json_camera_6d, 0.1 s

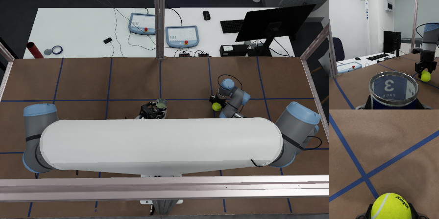R 386 -25 1734, 0 44 90, 87 44 -21, 68. L -20 -26 1572, 68 -52 52, 72 63 -30, 73. Camera 1575, 1 -44 -90
{"right": {"position": [0.386, -0.025, 1.734], "rotation": [0.491, -0.783, 0.383, 0.871, 0.443, -0.211], "gripper": 0.068}, "left": {"position": [-0.020, -0.026, 1.572], "rotation": [0.173, -0.572, -0.802, 0.717, 0.631, -0.296], "gripper": 0.073}}

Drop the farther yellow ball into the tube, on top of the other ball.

{"right": {"position": [0.386, -0.032, 1.719], "rotation": [0.491, -0.783, 0.382, 0.871, 0.444, -0.209], "gripper": 0.028}, "left": {"position": [-0.021, -0.026, 1.572], "rotation": [0.174, -0.573, -0.801, 0.717, 0.631, -0.296], "gripper": 0.033}}
